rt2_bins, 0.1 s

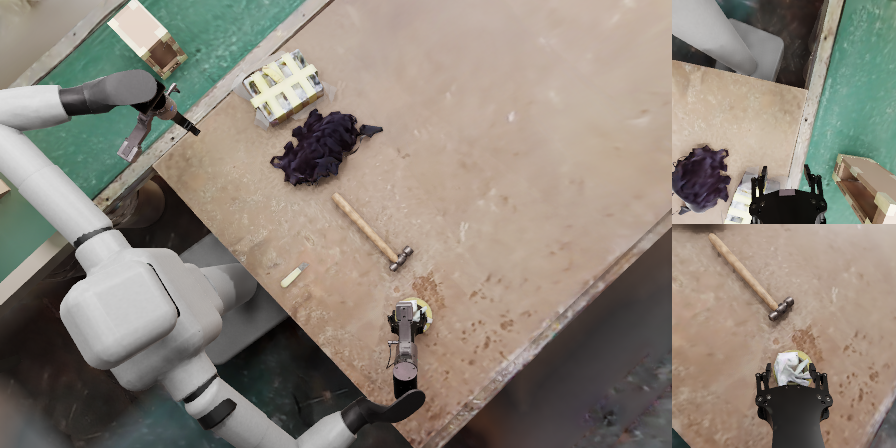R 456 -408 111, 44 33 -84, 80 -57 19, 71. L 271 397 197, 0 0 -100, -33 94 0, 69. Camera 399 -128 1449, 4 4 -100, 80 -60 0

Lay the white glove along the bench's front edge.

0 129 129 126 129 129 128 0 128 128 128 128 128 128 2
